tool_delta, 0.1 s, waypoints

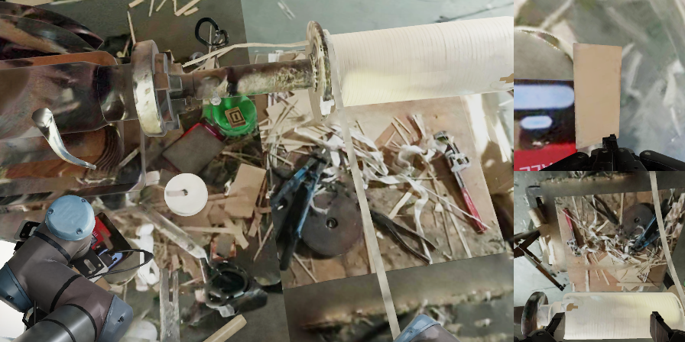R 428 711 298, -4 87 50, -100 0 -9, 88. L -404 1135 208, -32 94 -7, -67 -28 -69, 0. Camera 1153, 0 94 35, 100 0 0

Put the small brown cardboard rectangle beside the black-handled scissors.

L511502496501500499500
